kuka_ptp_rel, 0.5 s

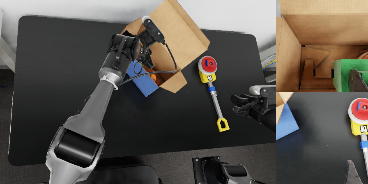R joints -8 54 -49 7 51 -11, 252 -314 279, 62 2 -79, 2 -100 0, 30. L joints -28 122 -109 -22 49 36, 459 -27 211, 32 -51 -80, -85 -53 -1, 18. Camera 163 197 850, 22 -27 -94, -12 -96 25

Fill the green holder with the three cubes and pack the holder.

R: GRIP(29.7)
L: PTP_REL {A1 -0.89, A2 1.90, A3 2.66, A4 1.05, A5 -2.70, A6 -0.42}
L: GRIP(0.0)
